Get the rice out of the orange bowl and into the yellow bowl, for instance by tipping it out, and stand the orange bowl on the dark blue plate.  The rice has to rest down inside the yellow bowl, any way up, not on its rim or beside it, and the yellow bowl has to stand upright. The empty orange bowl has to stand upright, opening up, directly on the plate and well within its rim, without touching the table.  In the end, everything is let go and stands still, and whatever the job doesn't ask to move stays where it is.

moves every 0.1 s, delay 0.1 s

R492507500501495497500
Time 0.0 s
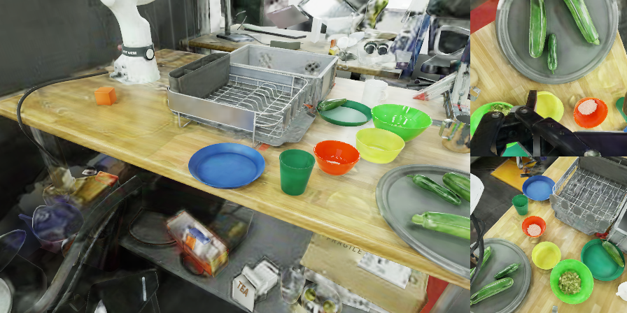C534 R614532375492599493416489447088e639429266

R484515500502490494500
R474525500503483491492
R469532501504479488492
R477527501504483490494
R477528502504482490496
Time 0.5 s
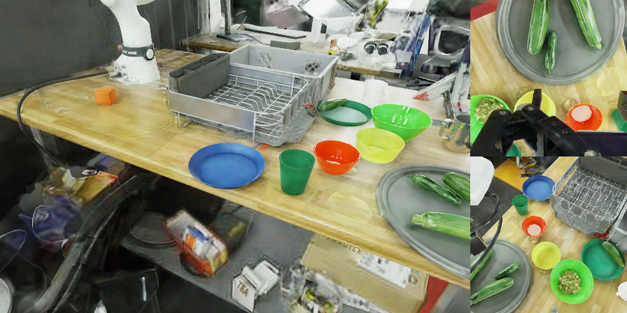C534 R605539374502600494425498434080e636430269

R477528504505481489500
R483521503504484491500
R479525503504482490495
R476527503505481490495
R482522503504484492500
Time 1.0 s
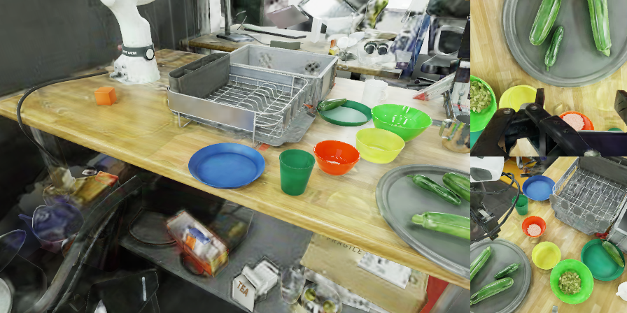C534 R596547375515599500441509420071e631430275

R478526503504483491500
R476528504504481489500
R481522504504485491500
R476526504504483491491
R473528506505482490491
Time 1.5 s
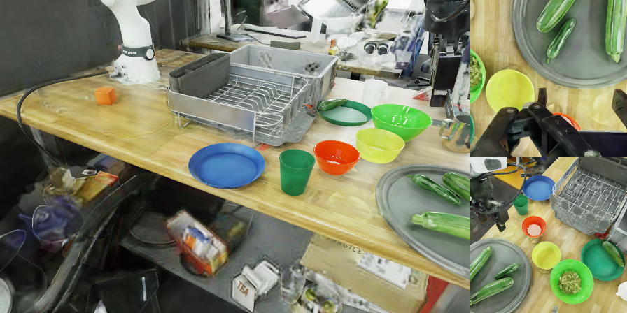C534 R588557374525597507462517409068e624432281

R479521506505486492493
R475525506505485491495
R472527508505483490495
R477521509505486492500
R474525510505485491500
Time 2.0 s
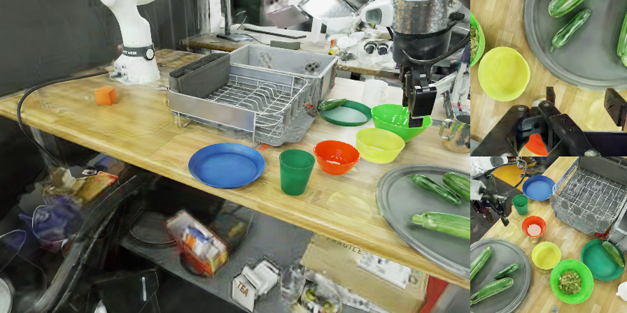C534 R579566374533593518485524404056e617435286

R472528511505483490500
R477523511504486492500
R473527510504485492491
R471530512505482491491
R477524511505486492493
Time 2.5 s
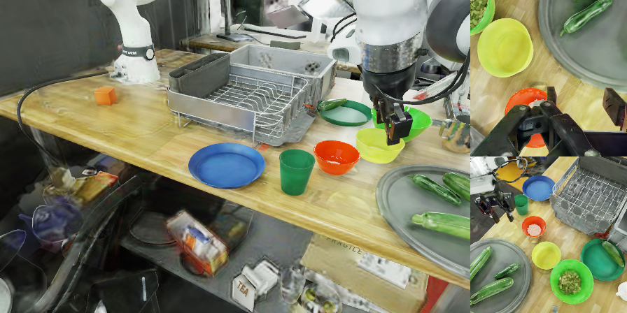C534 R572575376539588529508528404047e609439292

R476528511505485492500
R477528512505485492500
R478526513505486493500
R481525513504487494492
R484522513504489495492
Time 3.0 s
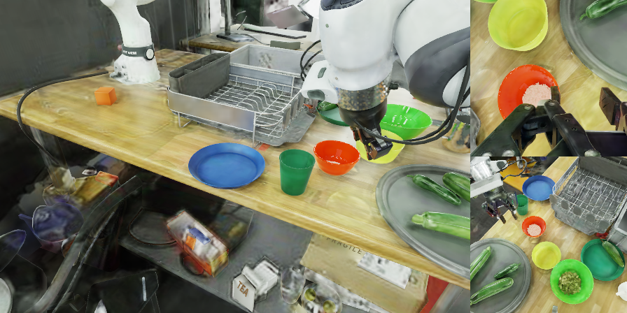C534 R565585377541582539529529409045e601445297

R488518513504491496494
R490515512504493497500
R492512511503494497500
R493508510503496499500
R495507510503496499500
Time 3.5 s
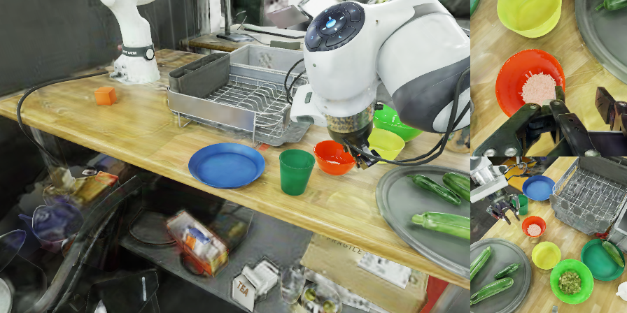C534 R562591379542579544539528412039e596449300

R497507510503495499500
R498508510503495499500
R498508509503496499500
R497506508502497500500
R496504507
